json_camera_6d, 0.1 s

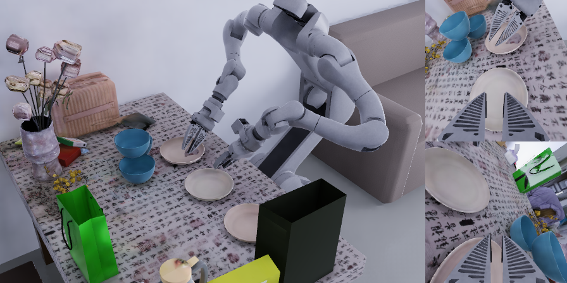R -106 29 2082, -51 84 -19, -71 -53 -47, 22. L 31 92 1931, -54 50 67, 76 -4 65, 36. Camera 1288, 0 -83 -56
{"right": {"position": [-0.106, 0.029, 2.082], "rotation": [0.490, 0.105, -0.865, -0.706, -0.534, -0.465], "gripper": 0.022}, "left": {"position": [0.031, 0.092, 1.931], "rotation": [-0.349, -0.866, 0.358, 0.763, -0.040, 0.645], "gripper": 0.036}}

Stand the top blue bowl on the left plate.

{"right": {"position": [-0.128, 0.008, 2.104], "rotation": [0.311, -0.008, -0.950, -0.771, -0.587, -0.247], "gripper": 0.028}, "left": {"position": [-0.037, 0.056, 1.934], "rotation": [-0.284, -0.914, 0.288, 0.776, -0.043, 0.629], "gripper": 0.041}}
